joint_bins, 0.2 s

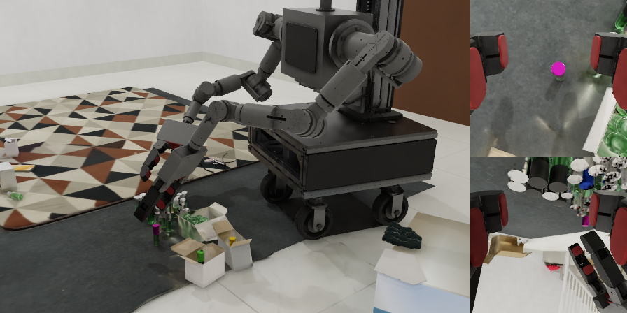R joints 109 -63 60 76 72 -36 -58, 566 -261 135, 56 60 -57, -77 63 -10, 106. L joints -125 -108 146 -53 -5 58 -13, 651 10 137, 46 -29 -84, -72 -67 -16, 106. Camera 941 1679 947, -32 -88 -34, -94 34 0

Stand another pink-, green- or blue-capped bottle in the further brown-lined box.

128 128 128 128 128 128 128 255 129 123 124 134 132 129 108 255
